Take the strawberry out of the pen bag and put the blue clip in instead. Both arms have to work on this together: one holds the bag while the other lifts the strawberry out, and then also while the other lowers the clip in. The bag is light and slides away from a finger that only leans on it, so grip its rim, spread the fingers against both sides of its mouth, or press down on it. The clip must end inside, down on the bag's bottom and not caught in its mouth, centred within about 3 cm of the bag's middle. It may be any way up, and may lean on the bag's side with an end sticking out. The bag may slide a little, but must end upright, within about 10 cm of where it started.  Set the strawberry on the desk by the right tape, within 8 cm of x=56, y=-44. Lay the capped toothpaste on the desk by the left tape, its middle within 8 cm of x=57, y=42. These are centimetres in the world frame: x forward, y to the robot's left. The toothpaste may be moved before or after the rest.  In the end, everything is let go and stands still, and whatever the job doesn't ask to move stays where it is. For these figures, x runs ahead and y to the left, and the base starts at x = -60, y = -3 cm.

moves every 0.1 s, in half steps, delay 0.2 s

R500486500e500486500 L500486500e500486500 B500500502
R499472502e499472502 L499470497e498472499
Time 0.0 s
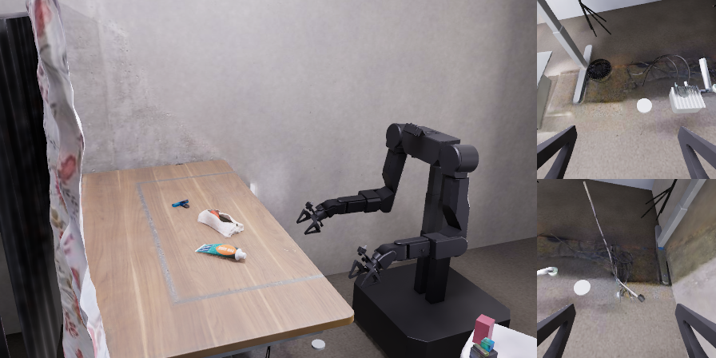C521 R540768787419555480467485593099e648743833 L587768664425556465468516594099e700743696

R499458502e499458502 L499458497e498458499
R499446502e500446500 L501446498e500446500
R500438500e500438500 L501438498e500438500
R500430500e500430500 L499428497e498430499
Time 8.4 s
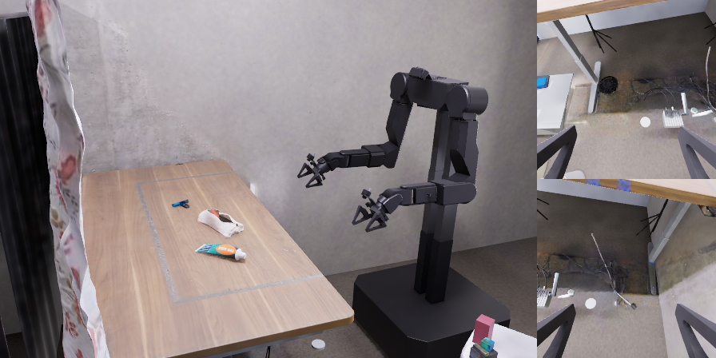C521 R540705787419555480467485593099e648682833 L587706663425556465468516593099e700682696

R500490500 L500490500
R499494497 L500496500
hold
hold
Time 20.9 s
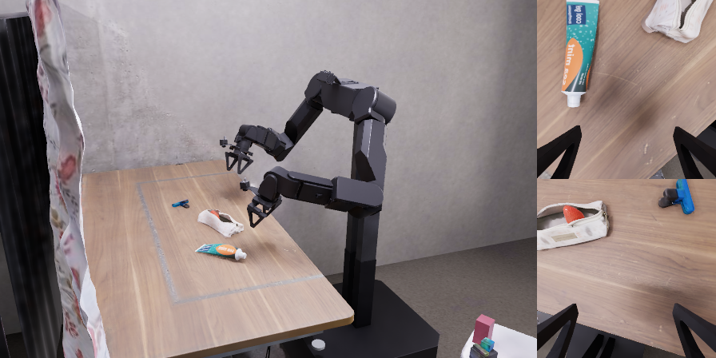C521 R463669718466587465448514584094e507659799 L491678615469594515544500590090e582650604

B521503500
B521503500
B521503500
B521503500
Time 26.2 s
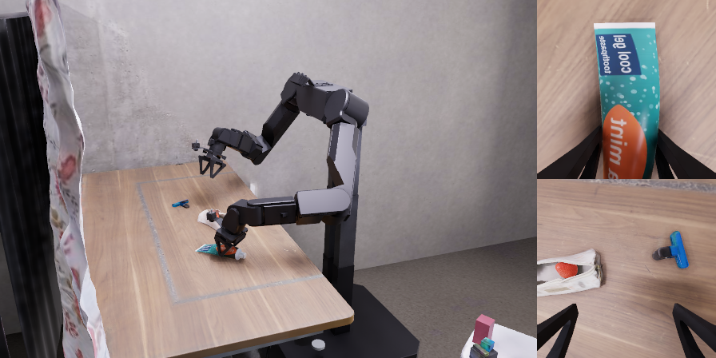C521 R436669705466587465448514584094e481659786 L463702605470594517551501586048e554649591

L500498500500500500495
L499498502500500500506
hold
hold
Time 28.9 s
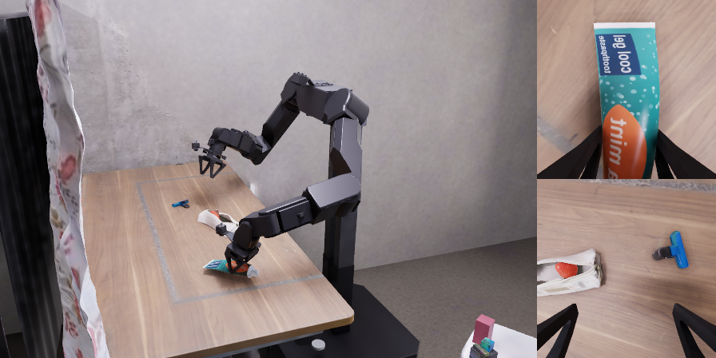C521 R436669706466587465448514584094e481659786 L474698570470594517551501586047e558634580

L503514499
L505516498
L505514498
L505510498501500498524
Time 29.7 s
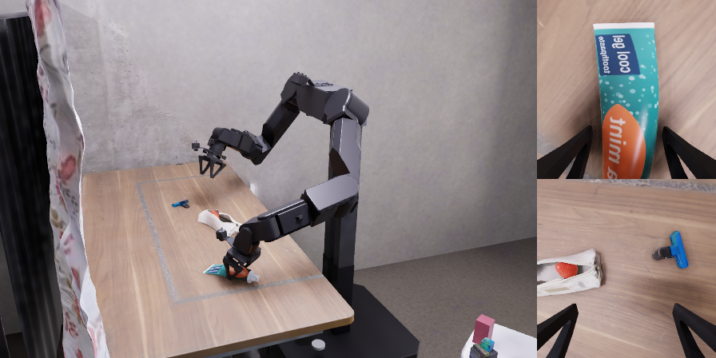C521 R436669706466587465448514584094e481659786 L474702570470594517551501586069e557635581

hold
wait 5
L500452500
L500404500
L497376503493504506500
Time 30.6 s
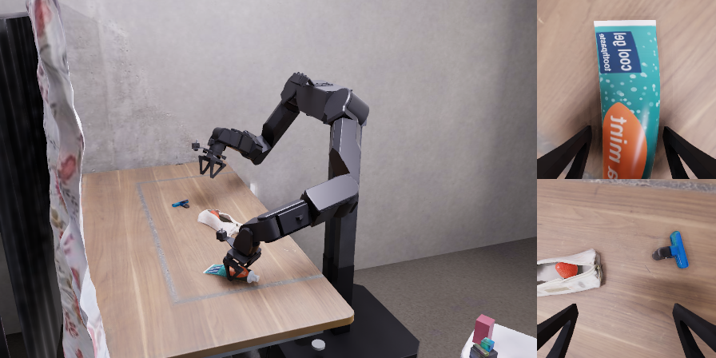C521 R436669706466587465448514584094e481659786 L475702571472594518550498587069e557634580

L493366506493504508500
L488404555500512513495
L480442595506516517495
L485474620512518515492
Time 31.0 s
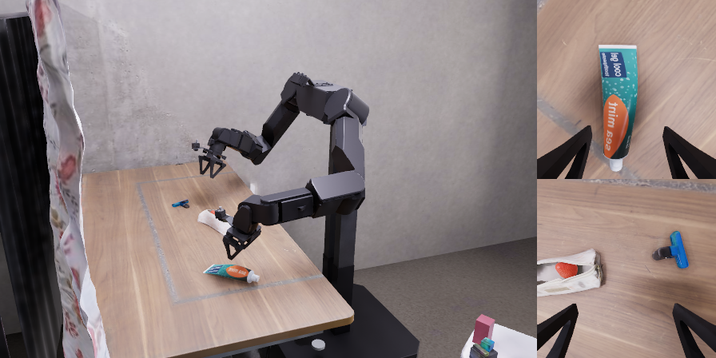C521 R436669705466587465448514584094e481659786 L474683574472594520550497587069e561631578

L489494626510518512492
L484494635512520513492e499526515
L484488635513520516492e493526514
L491492629510520512492
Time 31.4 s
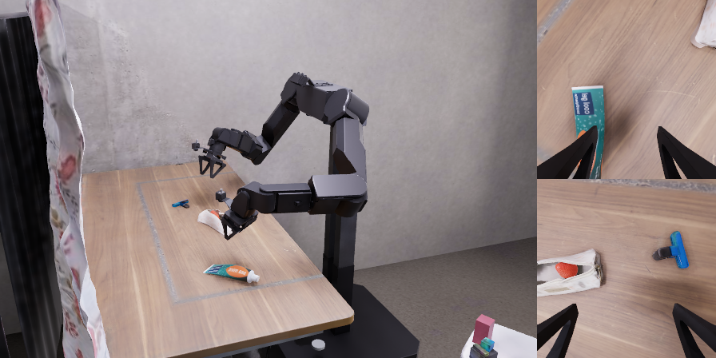C521 R436669705466587465447514584094e481659786 L470678594465589529557496582057e563634580

L490496635513518511492
L489498639513518511492
L489496633510518512492
L490494631512518513492
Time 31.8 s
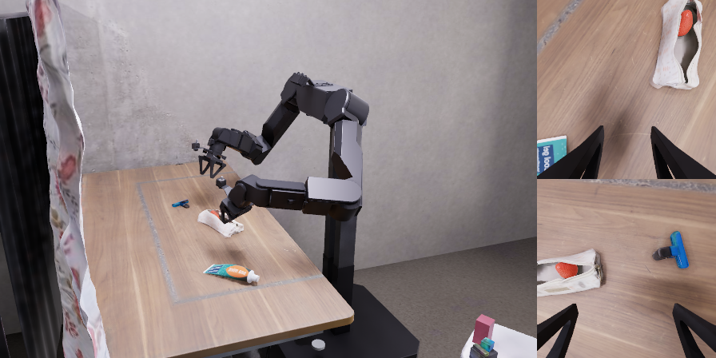C521 R436669705466587465448514584094e481659786 L465676618460582540565494576044e559641584

L493494629514518514492
L490510620511516510492
L484526611509514510492
L478544588507508505492
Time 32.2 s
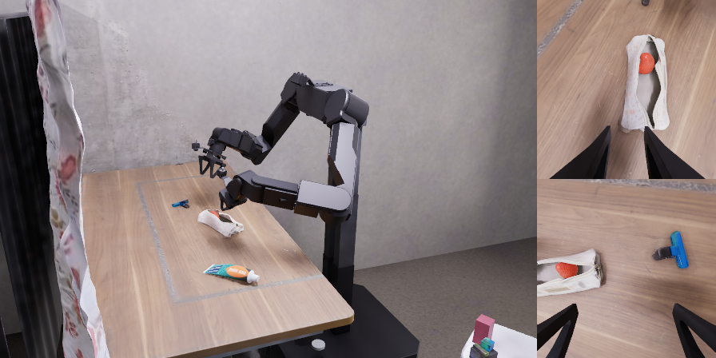C521 R436669705466587465447514584094e481659786 L461675641458575551572494569031e553650592

L478562564503504499492
L490552526500500494492
L504528506500498494492
L507508494501498498494
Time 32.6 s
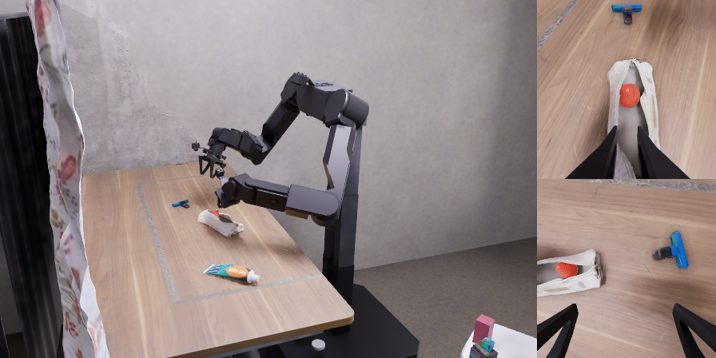C521 R436669705466587465448514584094e481659786 L455682657457571556576495565017e546657600

L508506496501500498495
L508508495499498497495
L507508494499498497495
L506506496
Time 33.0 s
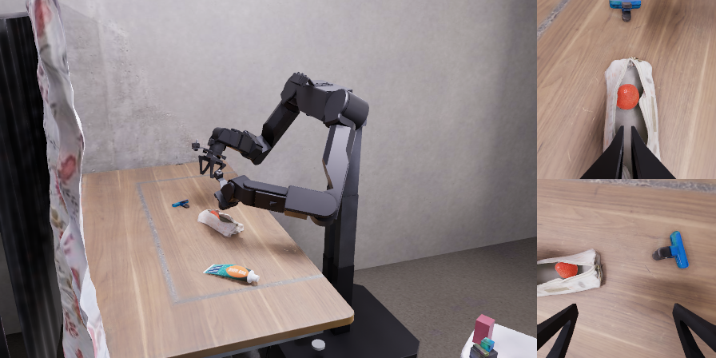C521 R436669705466587465448514584094e481659786 L455684658458571556576494565004e546657601

L503500497
L501500496
L503500497499500502506
hold
L503500497
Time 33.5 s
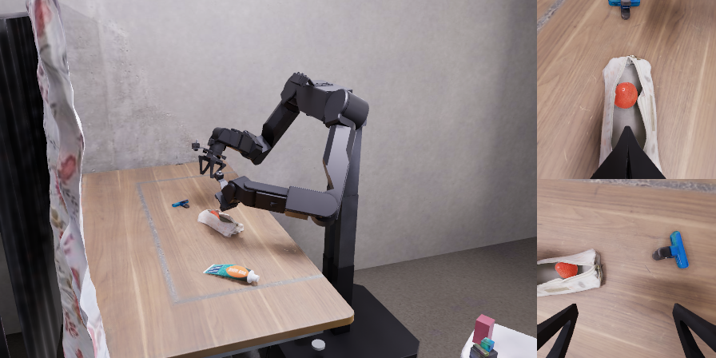C521 R436669705466587465448514584094e481659786 L456685658459571556576493565000e546658601

hold
L498496499
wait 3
L497514503
L495528507
L499524508
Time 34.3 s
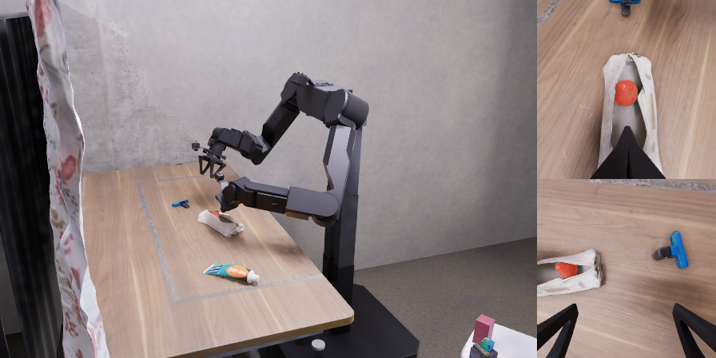C521 R436669705466587465448514584094e481659786 L456685658458572556576494565000e547658601

L502530511
L500530517
L499532519
L499522519
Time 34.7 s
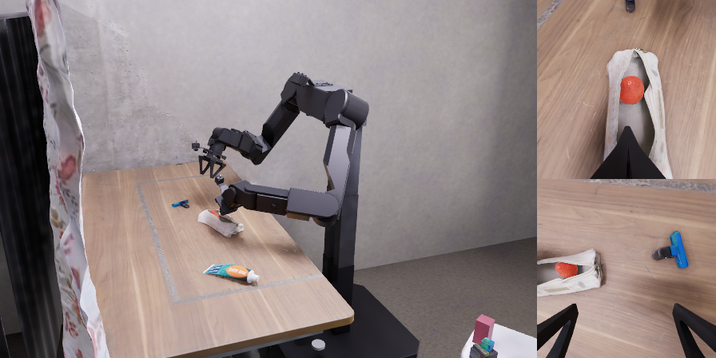C521 R436669705466587465448514584094e481659786 L455689657457572554575496566000e547658601

L500520517
L500520517
L502524518
L501522520
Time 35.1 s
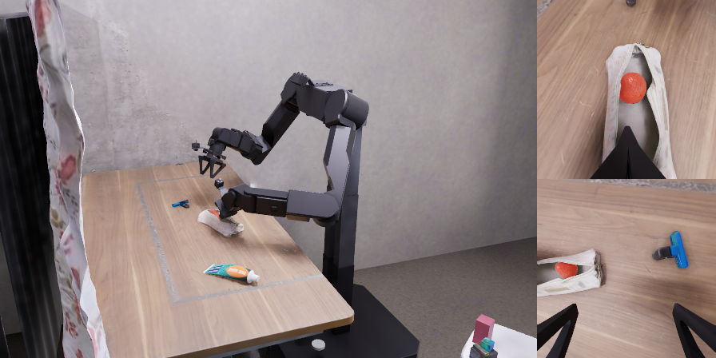C521 R436669705466587465448514584094e481659786 L455692657457572554575496566000e547659602

L500522517
L500518517
L500512517
L502508518
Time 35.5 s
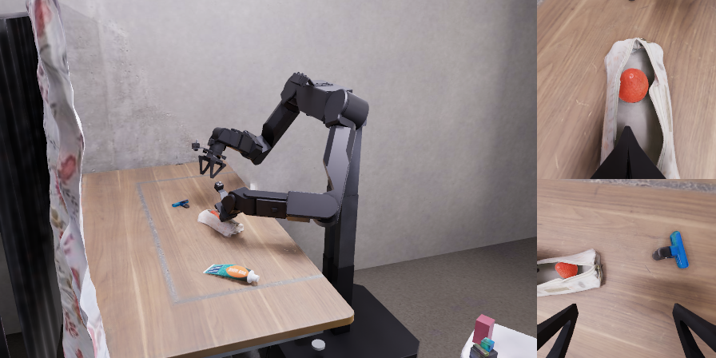C521 R436669705466587465448514584094e481659786 L455695657457572554575496566000e547659603

L502506518
L502506518
L502506518
L501506513
L500502504
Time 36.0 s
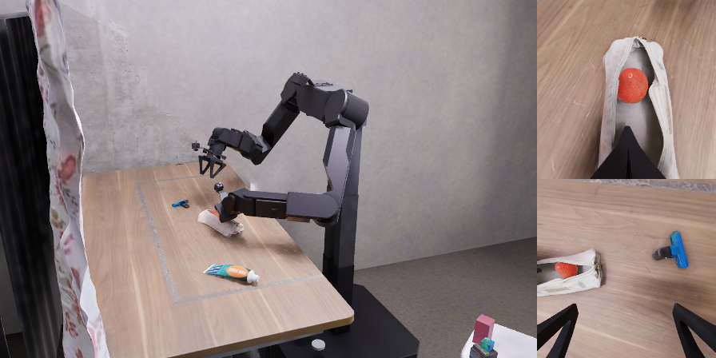C521 R436669705466587465448514584094e481659786 L455696658457572555576495565000e546660604

hold
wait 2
R503504474504492489486 L499496502501500498514
R509510446508484479486 L499496502501500498512
R501510434513480481485 L497492501502500501521
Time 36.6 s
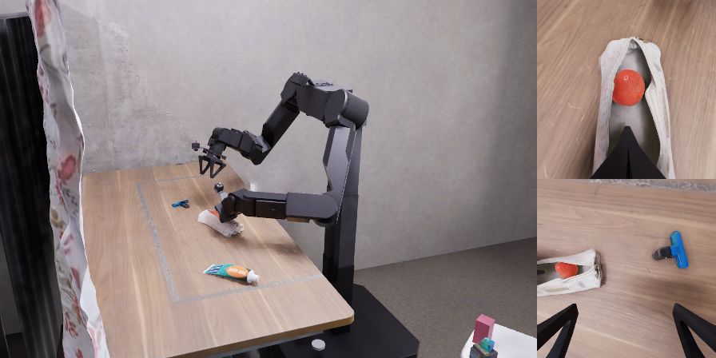C521 R437669705469588464447515583091e479657786 L455696659458572555576494565002e546660604

R501514439514480480492e420432456 L498492499500500500513
R504520437515480476487e431438449 L499490497500498500520
R501520439515482478491 L499490497498498499515
R506526444511488483491 L501490496498500499521
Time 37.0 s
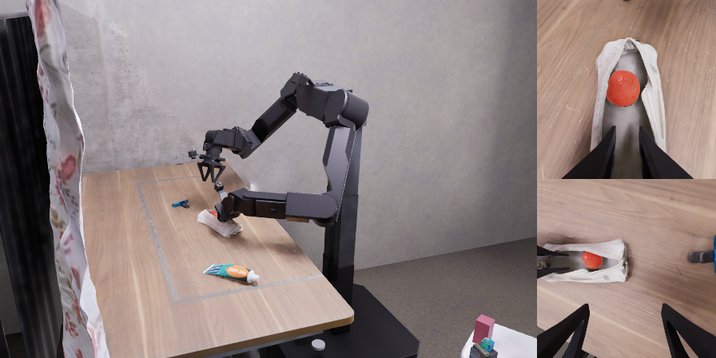C521 R440671692489593466438520576069e467648779 L455696660458571556576493565025e546660604

R509532459509494488500e475476459 L501490498499500502515
R511530470508496490500e476472472 L500492496499500502508
R500522483506498500500 L501492496500500500514
R504520484 L501492496498500499513
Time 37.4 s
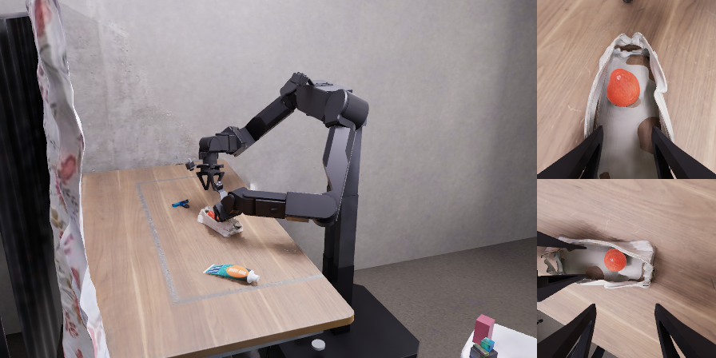C521 R443676681503596471434523571058e460642769 L454695660458571556575493565047e546660604

R510524491e488480491 L501492496497500501508
R511524493e483472494 L500490496
R499516502506498502500 L501492496
R490508503 L500492496
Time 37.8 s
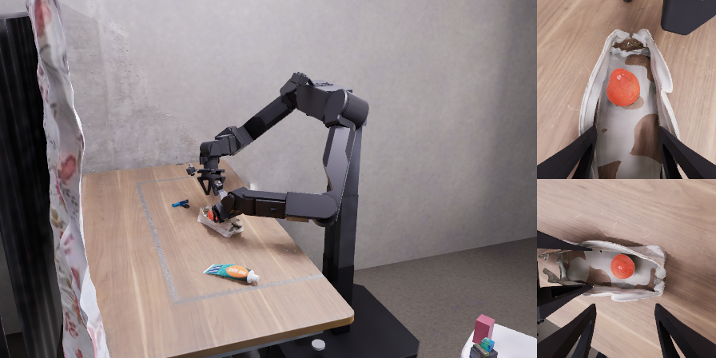C521 R446679676504595470433524570058e458640766 L455695660458572556575493565059e546660604

R495512502 L501492498
R500514500e484472496 L499492497
R502514501e480464497 L501494498
R490504511508500503500 L500496496
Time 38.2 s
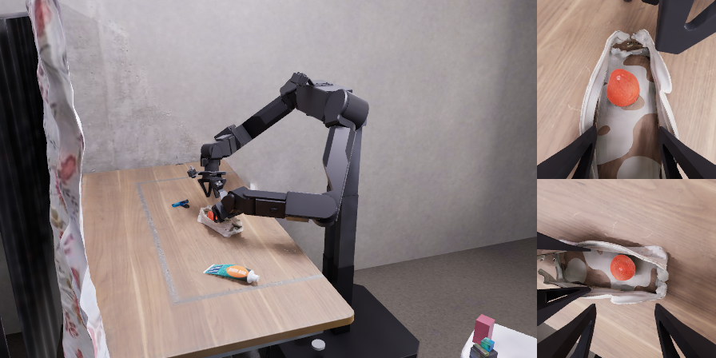C521 R446681675504595470433524570058e456638764 L455695660458572556575493565060e546660604

R486500514 L500498496
R490502511 L500498496
R492504510 L501498496
R492504510
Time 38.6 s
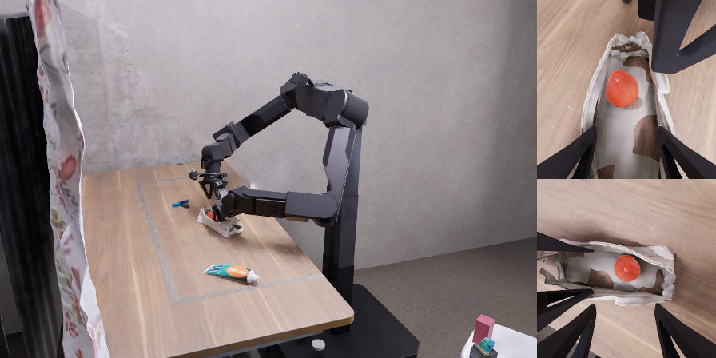C521 R447682674503596471433523570058e454635763 L455695660458572556576494565060e546660604

R493502508
R494500504
hold
hold
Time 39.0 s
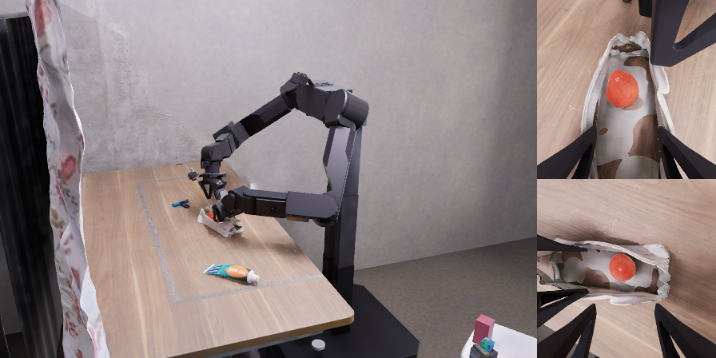C521 R446682676503596472433523571058e454634764 L455694660458572555576494565060e546660604

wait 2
R500522487
R500542477
R506538479
R517540477501498498495
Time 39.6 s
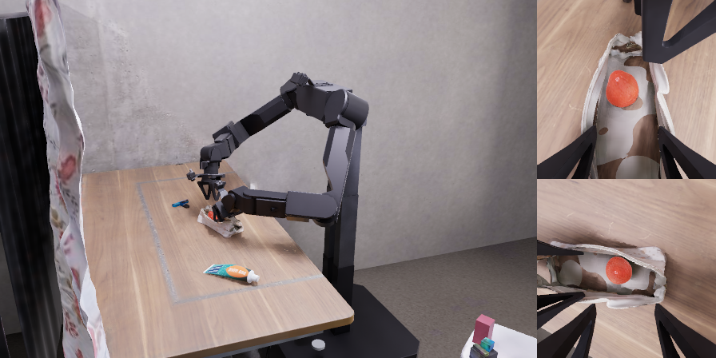C521 R444684675502596472434522572058e454634763 L455694660458572555575494565060e546660604

R512540479500498500495e504508478
R514542480501500496495e505508476
R511526487
R507516486498498499495
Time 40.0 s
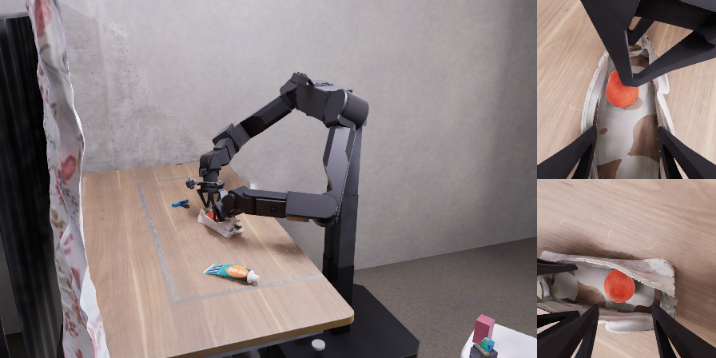C521 R444691672502596473434522572052e455636760 L455694660458572555575494565060e546660604

R509518486
R513522488
R516524487
R515520488
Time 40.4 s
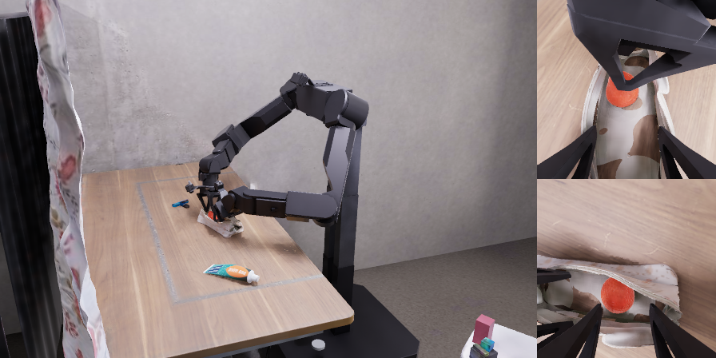C521 R443694671501596473434521572047e455637758 L455694660458572555575494565060e546660604

R514520490
R514522490
R517520489
R516514491501498498495
